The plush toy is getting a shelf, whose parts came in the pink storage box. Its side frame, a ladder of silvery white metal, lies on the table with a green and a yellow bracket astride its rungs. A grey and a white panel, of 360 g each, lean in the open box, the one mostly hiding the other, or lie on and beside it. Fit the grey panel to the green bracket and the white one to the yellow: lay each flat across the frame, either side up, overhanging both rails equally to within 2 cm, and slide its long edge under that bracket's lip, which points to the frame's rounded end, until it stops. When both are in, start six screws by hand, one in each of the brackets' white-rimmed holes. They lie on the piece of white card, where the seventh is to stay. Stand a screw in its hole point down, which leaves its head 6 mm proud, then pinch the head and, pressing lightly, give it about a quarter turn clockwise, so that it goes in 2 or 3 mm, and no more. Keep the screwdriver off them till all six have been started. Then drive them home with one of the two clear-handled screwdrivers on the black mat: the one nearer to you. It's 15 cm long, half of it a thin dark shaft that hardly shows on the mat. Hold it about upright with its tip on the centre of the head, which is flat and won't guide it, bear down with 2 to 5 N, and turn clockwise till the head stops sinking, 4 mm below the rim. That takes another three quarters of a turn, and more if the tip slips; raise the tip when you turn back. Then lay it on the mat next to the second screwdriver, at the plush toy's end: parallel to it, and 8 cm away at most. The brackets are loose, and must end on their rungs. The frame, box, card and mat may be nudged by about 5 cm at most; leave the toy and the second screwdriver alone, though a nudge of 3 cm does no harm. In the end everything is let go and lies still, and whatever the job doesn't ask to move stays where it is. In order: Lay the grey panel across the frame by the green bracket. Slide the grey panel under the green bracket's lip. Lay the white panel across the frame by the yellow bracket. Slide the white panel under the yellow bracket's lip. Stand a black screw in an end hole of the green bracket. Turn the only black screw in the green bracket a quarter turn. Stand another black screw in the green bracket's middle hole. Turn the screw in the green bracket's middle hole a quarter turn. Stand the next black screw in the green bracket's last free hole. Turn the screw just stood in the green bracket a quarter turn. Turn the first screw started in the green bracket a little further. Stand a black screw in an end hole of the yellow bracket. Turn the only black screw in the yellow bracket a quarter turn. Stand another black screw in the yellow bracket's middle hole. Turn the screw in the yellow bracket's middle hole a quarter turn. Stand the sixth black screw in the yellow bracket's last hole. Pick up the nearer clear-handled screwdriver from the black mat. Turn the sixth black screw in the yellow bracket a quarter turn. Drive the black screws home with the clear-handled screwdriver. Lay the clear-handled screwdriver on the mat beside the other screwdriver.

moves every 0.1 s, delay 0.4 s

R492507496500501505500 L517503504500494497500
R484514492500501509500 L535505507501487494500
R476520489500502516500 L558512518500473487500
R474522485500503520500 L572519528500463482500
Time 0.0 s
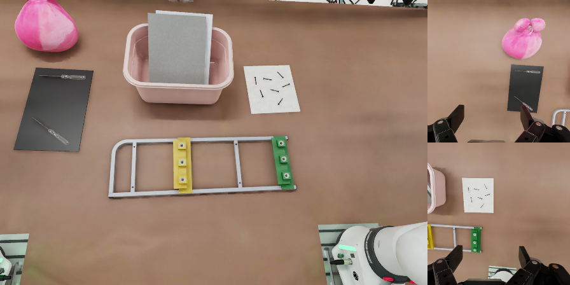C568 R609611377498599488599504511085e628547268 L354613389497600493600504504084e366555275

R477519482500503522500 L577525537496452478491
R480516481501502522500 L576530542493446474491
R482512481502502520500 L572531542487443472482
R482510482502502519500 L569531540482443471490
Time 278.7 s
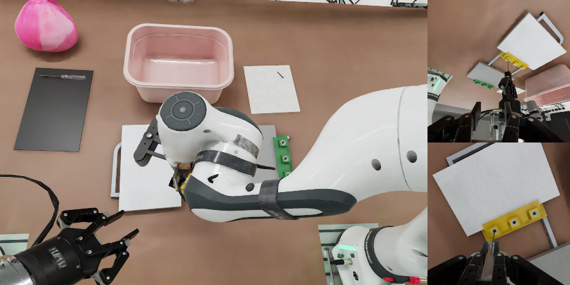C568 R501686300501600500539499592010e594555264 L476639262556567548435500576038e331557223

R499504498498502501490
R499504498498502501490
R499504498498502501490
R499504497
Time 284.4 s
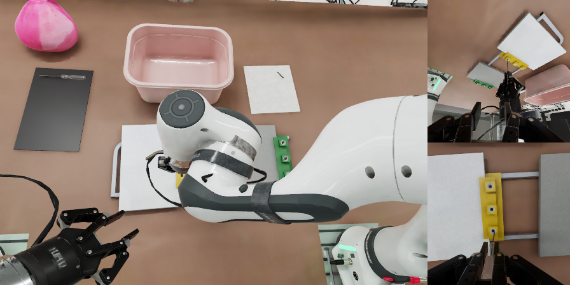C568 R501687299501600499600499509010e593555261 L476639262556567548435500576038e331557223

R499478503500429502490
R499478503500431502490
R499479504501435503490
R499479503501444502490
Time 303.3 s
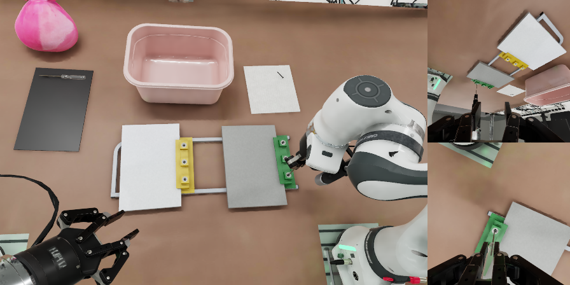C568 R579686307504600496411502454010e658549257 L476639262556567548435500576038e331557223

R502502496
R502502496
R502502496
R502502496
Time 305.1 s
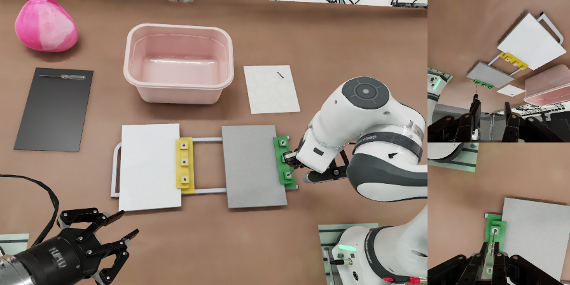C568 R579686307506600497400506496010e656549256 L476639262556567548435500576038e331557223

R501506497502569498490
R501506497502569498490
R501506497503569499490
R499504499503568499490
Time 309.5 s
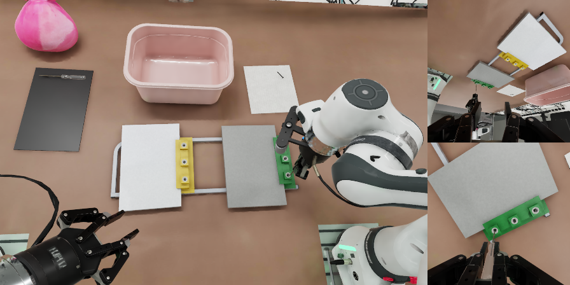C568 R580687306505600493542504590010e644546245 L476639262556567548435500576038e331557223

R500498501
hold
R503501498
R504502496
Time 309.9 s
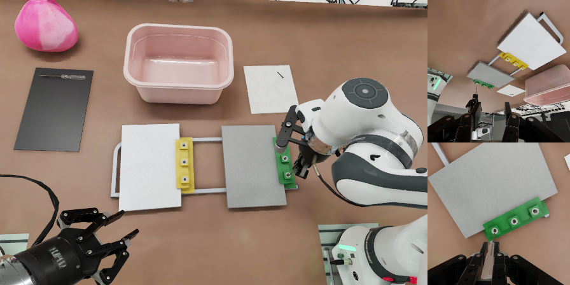C568 R580686306505600493542504591010e644546245 L476639262556567548435500576038e331557223

R505503496
R505500495
R504497496
R503497496
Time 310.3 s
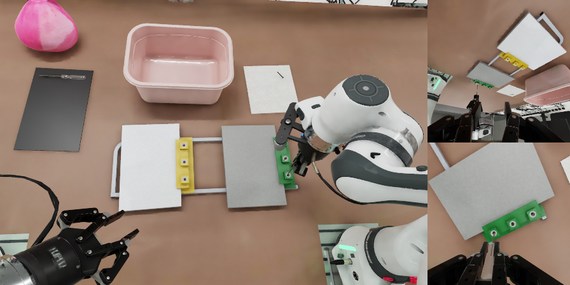C568 R579685307504600494542503591010e644546245 L476639262556567548435500576038e331557223

R502497497
R502498498
R502499498
R502500498
R502500498
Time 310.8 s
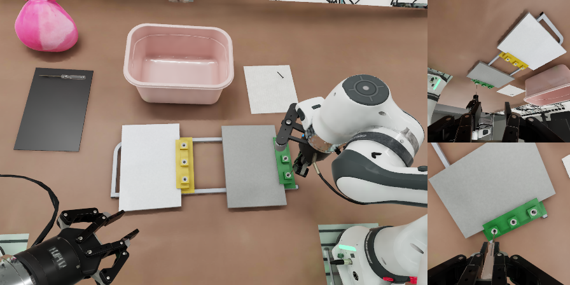C568 R579685307505600493542504591010e644546245 L476639262556567548435500576038e331557223

R502500498
hold
hold
hold
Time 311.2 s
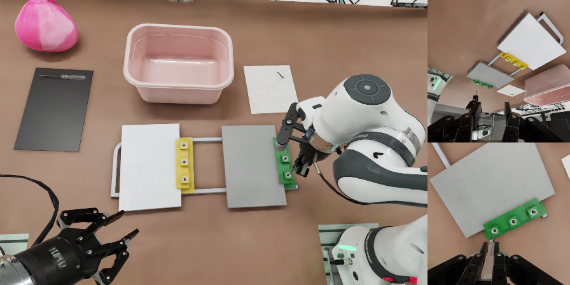C568 R579685306505600493542504591010e645546244 L476639262556567548435500576038e331557223

hold
hold
hold
R499504502
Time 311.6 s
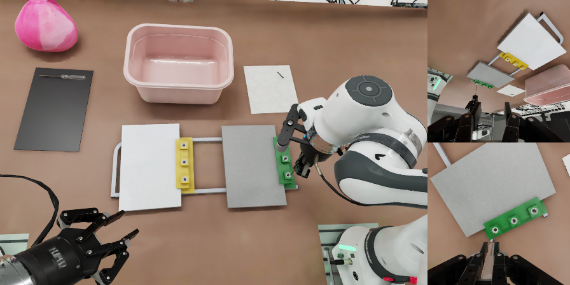C568 R580685306505600493542504591010e646546244 L476639262556567548435500576038e331557223

R498508502
R498508502
R498508503
R498507503
R497506504
R497506504
R497506504
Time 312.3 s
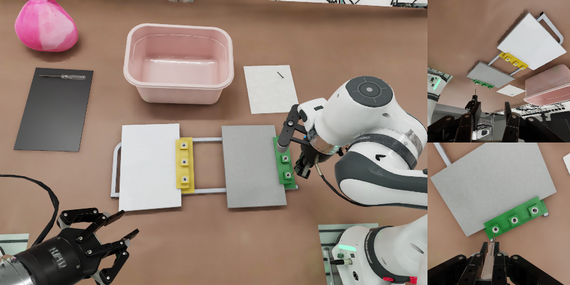C568 R580685306505600493542504591010e646546243 L476639262556567548435500576038e331557223

R498506504
R499506503
R499505502
R499503502
R499500502
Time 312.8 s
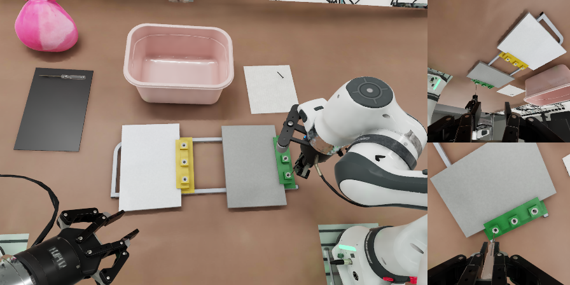C568 R580685306504600494542504591010e645546244 L476639262556567548435500576038e331557223

R498498502
R499498502
R499498502
R499498502
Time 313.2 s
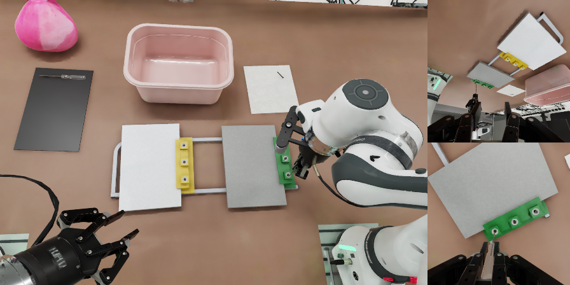C568 R580687306505600494542504591010e644546245 L476639262556567548435500576038e331557223

R499498502
R499498502
R499498502
R499498502
R499498501
R499498501
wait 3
R502502497
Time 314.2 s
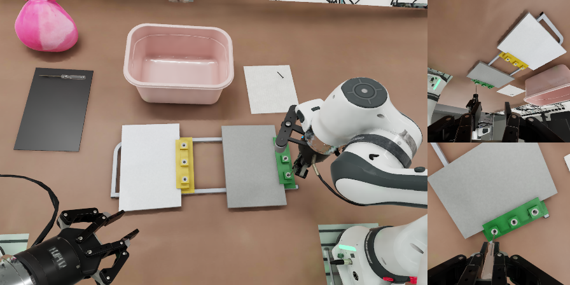C568 R579687306505600493542504591010e643546246 L476639262556567548435500576038e331557223

R503503496
R503503496
R503503496
R502504496
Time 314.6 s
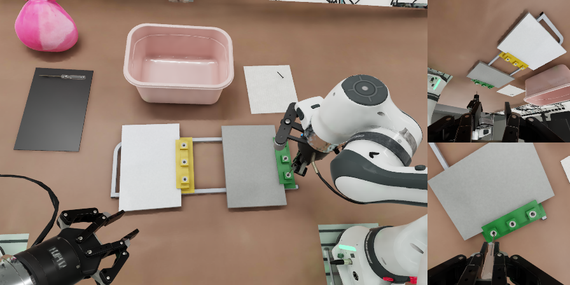C568 R579686308505600494542503591010e643546246 L476639262556567548435500576038e331557223

R502504496
R501504497
R501504497
R501504497
R501504497
R501505497
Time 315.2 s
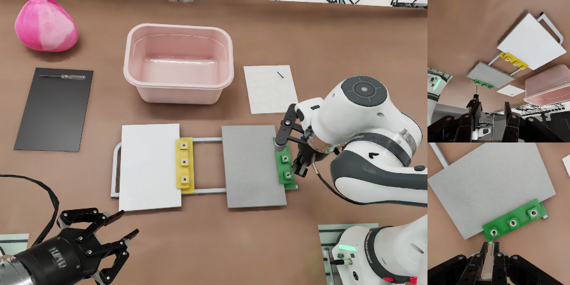C568 R579686307505600494542504591010e643546246 L476639262556567548435500576038e331557223

R502505497
R502504497
R502504497
R502504497
R502504497
R502504497
R502504497
R502504497
R502504497
R502504497
R502504497
R502504497
R502504497
R502504497
R502504497
R502504496500508499490
R503504495500516499490
R501504496501533498490
R499505497501547498490
R499505497502558497490
R499505498502564497490
R499505498501559497490
R499505498501552498490
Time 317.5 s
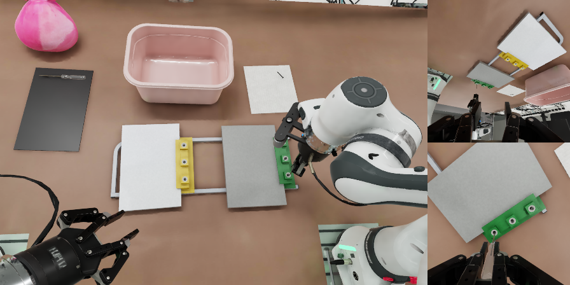C568 R579686307505600494562502578010e642546245 L476639262556567548435500576038e331557223

R499504498500535499490
R499504498500521500490
R499504498500511500490
R499504498499507501490
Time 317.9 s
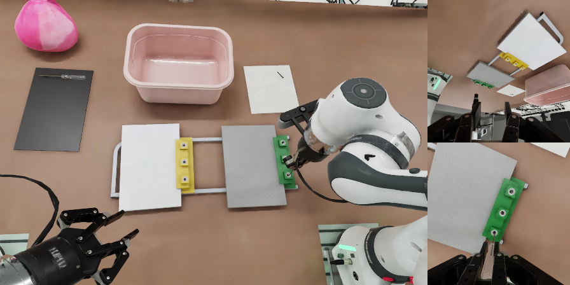C568 R579687306504600494595498531010e640546243 L476639262556567548435500576038e331557223

R499504498499506501490
R499504498499506501490
R499504498500504500490
R499504498500503500490
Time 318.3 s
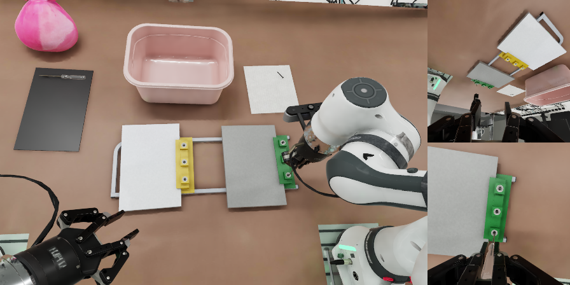C568 R579687306504600494598497518010e639546242 L476639262556567548435500576038e331557223

R499504498
R499504498
R499504498
R499504498
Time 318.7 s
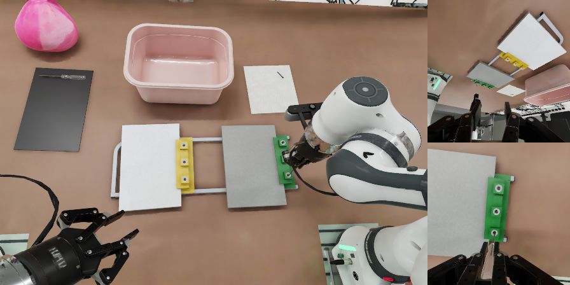C568 R579687306504600493599497515010e639546242 L476639262556567548435500576038e331557223

R499504498
R499504498500510500490
R499504498500518499490
R499504497501535499490
R499504497502547498490
R499505497502557497490
R499504498503562497490
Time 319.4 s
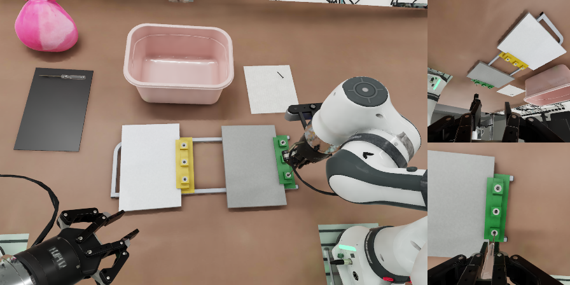C568 R579687307504600494599497511010e639546242 L476639262556567548435500576038e331557223

R499504498503565497490
R499504498503566498490
R500504498503567498490
R500504497503567498490
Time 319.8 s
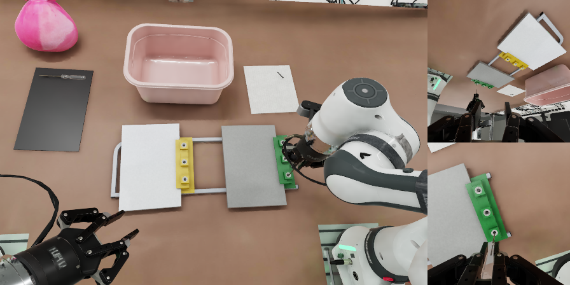C568 R579687306504600494590494457010e636546240 L476639262556567548435500576038e331557223

R500504497503567497490
R499504497503567497490
R499504496503559498490
R499504497503551498490e486504485
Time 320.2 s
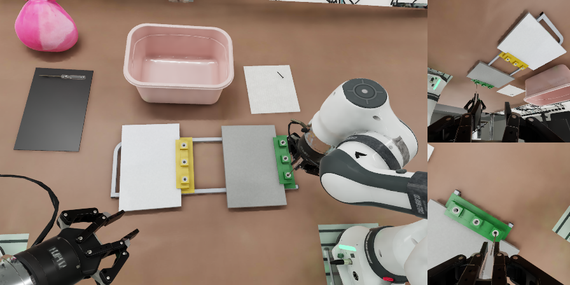C568 R579688307503600495542494409010e633546237 L476639262556567548435500576038e331557223

R501504497502534499490e489503488
R502503497501519499490
R503503497500510500490
R503503497499506500490
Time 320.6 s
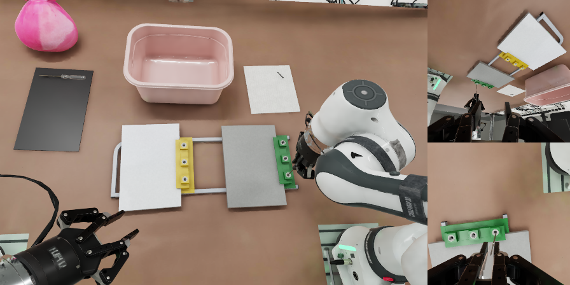C568 R578688307504600496487497401011e630547234 L476639262556567548435500576038e331557223

R503503497499504500490
R503503496500503500490
R503503496
R503503496
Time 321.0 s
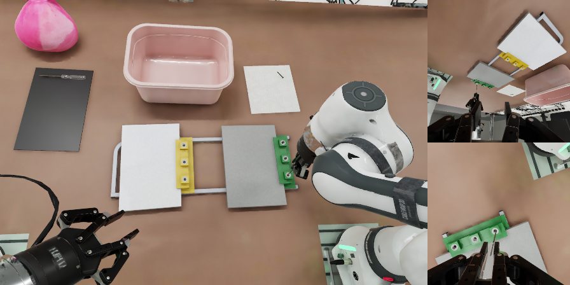C568 R578688307504600497467498405010e628547232 L476639262556567548435500576038e331557223

R503503496
R503503496
R503503496
R503503496
R503503496
R503495497
R502487497
R502482497
R501478498
R500477500
R498476501
R497478502501485502490
R497481503500468503490
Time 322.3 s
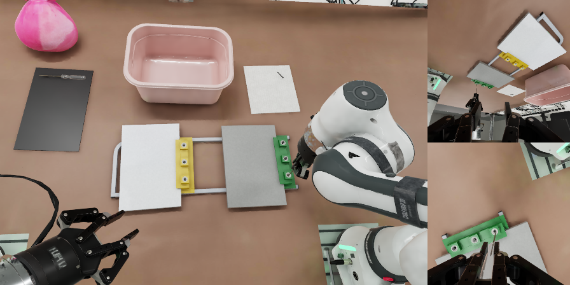C568 R578687306504600496467497406010e628547232 L476639262556567548435500576038e331557223

R497483502499447504490
R498485502498434503490
R498486501498426503490
R498488501498423503490
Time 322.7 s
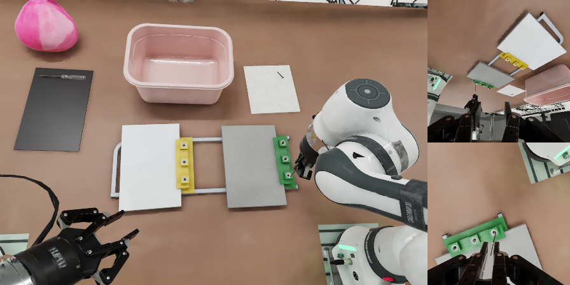C568 R578685305504600496478497403010e630548230 L476639262556567548435500576038e331557223

R498490500497422503490e516500505
R499492500497421503490e515500506
R500493501497421503490
R501494501497420503490
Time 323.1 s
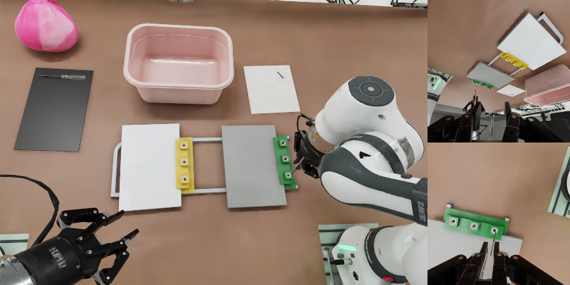C568 R579684306503600495548494412010e634547231 L476639262556567548435500576038e331557223

R500494502497421503490
R500494502497421503490
R499494502498423503490
R499495503498424503490
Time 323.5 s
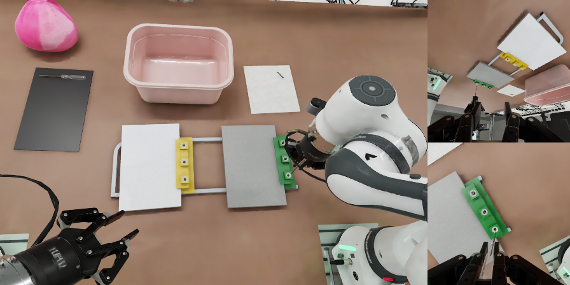C568 R579683305503600495594495466010e638547234 L476639262556567548435500576038e331557223

R499495503498431503490
R498495503498436503490
R498494504498446503490
R498494504499453503490
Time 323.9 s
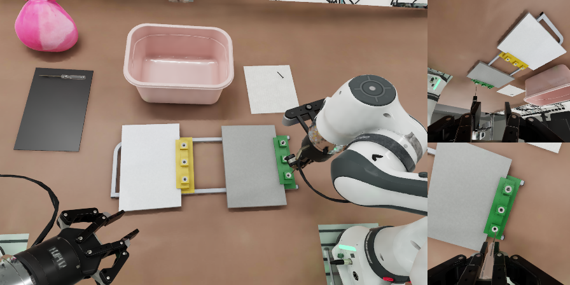C568 R580683305504600494589499545010e643547238 L476639262556567548435500576038e331557223

R498494505499465502490
R499493505500474501490
R498496505501484501490
R498498505501490500490
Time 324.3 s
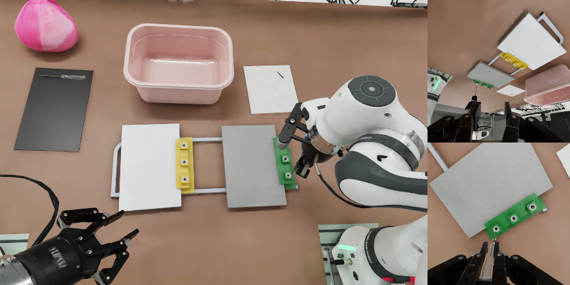C568 R580683305505600493544504590010e646547241 L476639262556567548435500576038e331557223

R498500505501494500490
R498502505501496500490
R498503506501497501490
R498502506
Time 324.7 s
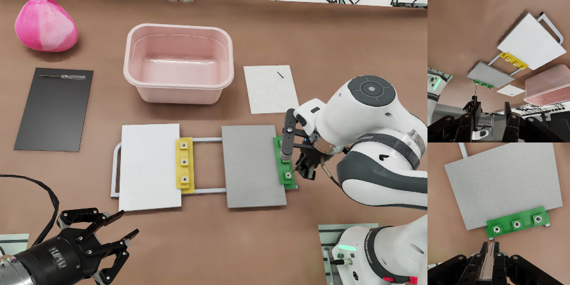C568 R580684305505600493521506598010e647547243 L476639262556567548435500576038e331557223

R498500506
R497497506
R497495506
R497495506
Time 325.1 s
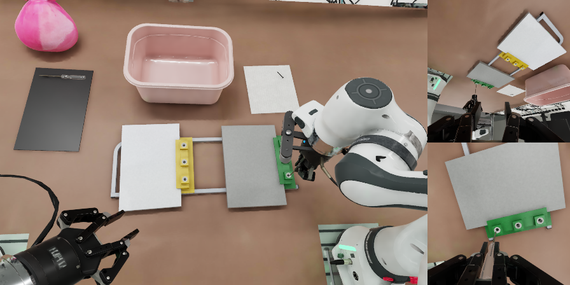C568 R580685305505600493519506598010e646546244 L476639262556567548435500576038e331557223

R497494506
R497495505
R497495504
R498495503
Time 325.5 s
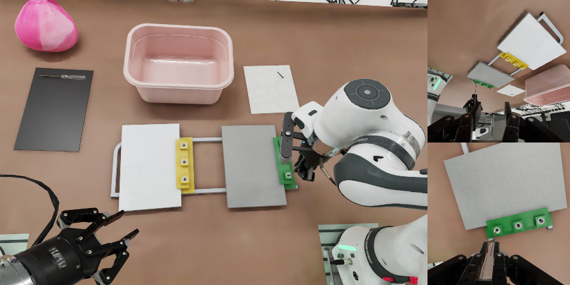C568 R580686305505600493519506598010e645546245 L476639262556567548435500576038e331557223

R498495503
R499496501
R500497500
R501498499
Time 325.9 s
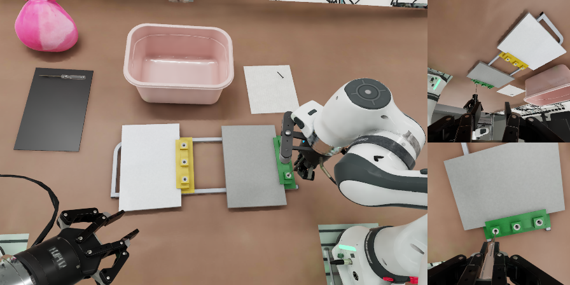C568 R580686306505600494517505598010e646546245 L476639262556567548435500576038e331557223

R502499498
R502499498
R501499498
hold
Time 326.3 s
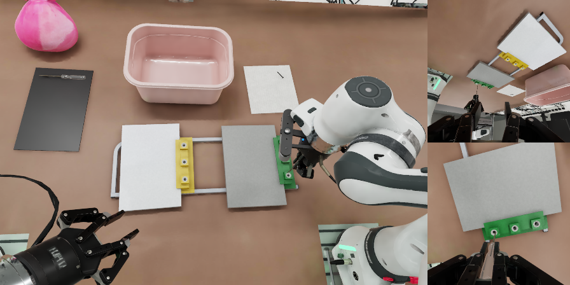C568 R579685307504600494517505598010e646546245 L476639262556567548435500576038e331557223

hold
hold
hold
hold
hold
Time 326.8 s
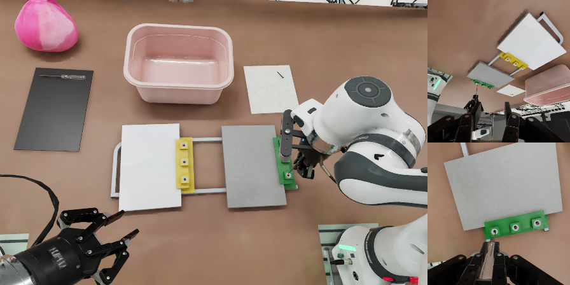C568 R579685307505600494517505598010e646546245 L476639262556567548435500576038e331557223

hold
hold
R501503499
R501505498
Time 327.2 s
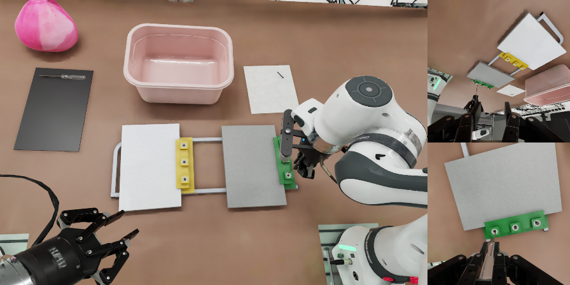C568 R579685306505600494517505598010e646546245 L476639262556567548435500576038e331557223

R501507498
R501508498
R501508498
R501507499
R500507499
R500506500
R500506500
R500505500
R500504501
R500503502
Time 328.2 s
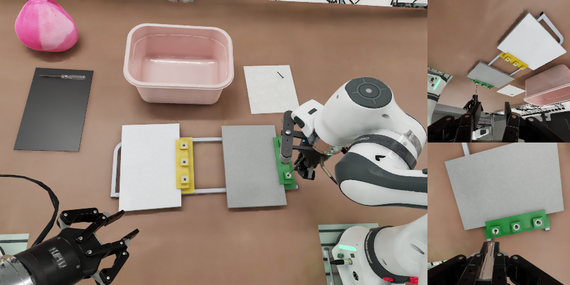C568 R580685306505600494516505598010e646546245 L476639262556567548435500576038e331557223

R500502502
R500501502
hold
R499499502
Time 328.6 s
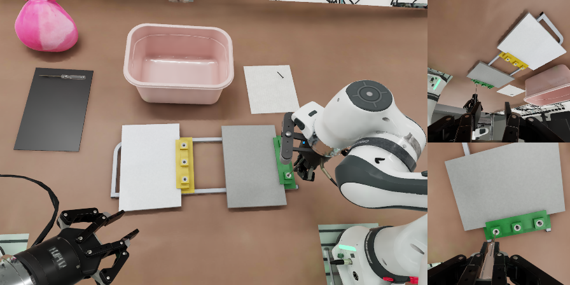C568 R580687305504600494516505599010e646546245 L476639262556567548435500576038e331557223

R499499502
R499498502
R499498502
R499499502
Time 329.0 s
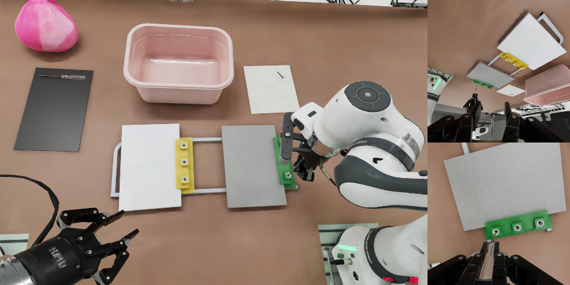C568 R580687305504600494517505598010e645546245 L476639262556567548435500576038e331557223

hold
hold
hold
hold
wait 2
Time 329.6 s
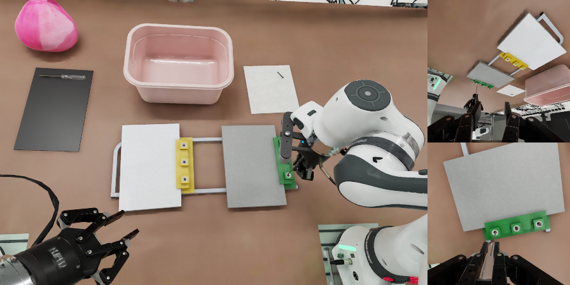C568 R579687306504600494517505598010e645546246 L476639262556567548435500576038e331557223

hold
R501500499
hold
R501501499
R501502499
R502502498
R502503498
R502503498
R502503498
R502502498
R501502498
R501502498
R501502498
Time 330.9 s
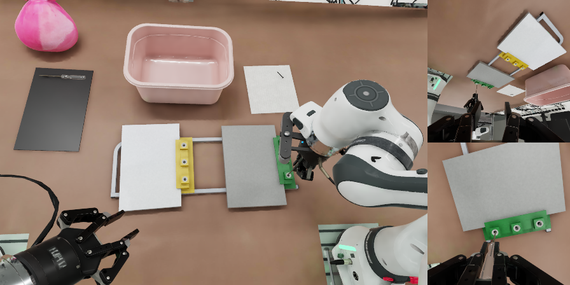C568 R580687306505600494517505598010e644546246 L476639262556567548435500576038e331557223

R501502498
R501502498
R501502498
R501502498
R501502498
R501502498
R501502498
R501502498
R501502498
R501502498
R501502498
R502503498500509499490
R503505497500517498490
R501504498501533498490
R499504498501545497490
R498504498501552497490
R498504498501554498490
R498504498500554498490
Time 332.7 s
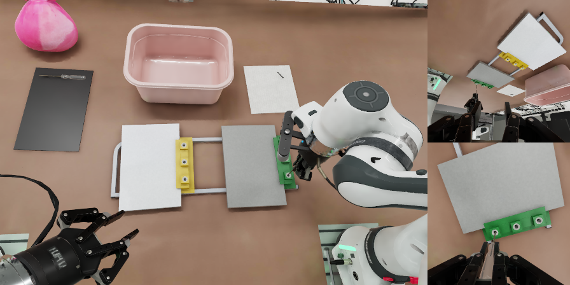C568 R580688306504600494528504596010e644546246 L476639262556567548435500576038e331557223

R498504498500555498490
R498504498500550498490
R498504498500546498490
R498505499499531499490
